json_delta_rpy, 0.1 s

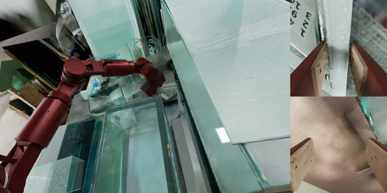R 349 -348 487, 5 -22 -97, 100 0 6, 54. L 756 405 34, 21 1 -98, -93 31 -20, 20. Base. Head 34 54. Camera 311 36 678, 45 50 -74, 50 -83 -26

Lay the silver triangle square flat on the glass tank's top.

{"left": {"position": {"x": -7.1, "y": 3.3, "z": 20.6}, "rotation": {"roll": -0.2, "pitch": 0.0, "yaw": 1.5}, "grip": 0.00}}
